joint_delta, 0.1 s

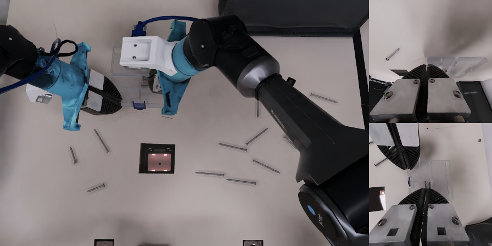R joints 30 120 -94 23 49 -67, 390 38 54, 14 44 -89, 99 -9 11, 2. L joints -6 112 -73 -38 60 -72, 349 122 27, -3 -52 -85, 100 -4 -1, 2. Camera 119 -29 692, 27 1 -96, 0 -100 -1

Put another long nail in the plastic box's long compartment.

R498508509508488495515 L500500500500500500498
